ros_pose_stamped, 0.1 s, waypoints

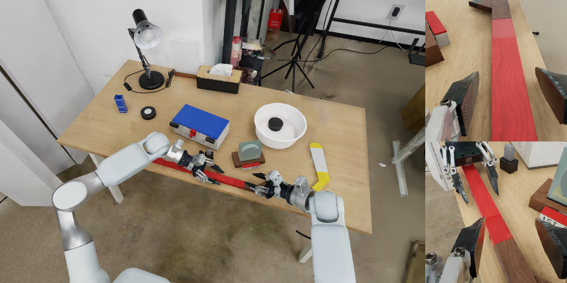R 537 -189 80, 36 81 -45, 91 -41 0, 49. L 545 -67 15, -3 -91 -41, -100 4 -1, 53. Camera 30 -184 952, 58 17 -79, 28 -96 0
right_pose: {position: {x: 0.5375, y: -0.1892, z: 0.0802}, orientation: {x: -0.716, y: -0.463, z: -0.439, w: 0.285}}
right_gripper: {position: 0.0491}
left_pose: {position: {x: 0.5450, y: -0.0667, z: 0.0153}, orientation: {x: 0.580, y: -0.605, z: 0.380, w: 0.390}}
left_gripper: {position: 0.0527}

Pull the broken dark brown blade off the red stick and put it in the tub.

right_pose: {position: {x: 0.5377, y: -0.1894, z: 0.0806}, orientation: {x: -0.715, y: -0.464, z: -0.439, w: 0.285}}
right_gripper: {position: 0.0481}
left_pose: {position: {x: 0.5439, y: -0.0698, z: 0.0102}, orientation: {x: 0.581, y: -0.606, z: 0.379, w: 0.390}}
left_gripper: {position: 0.0523}
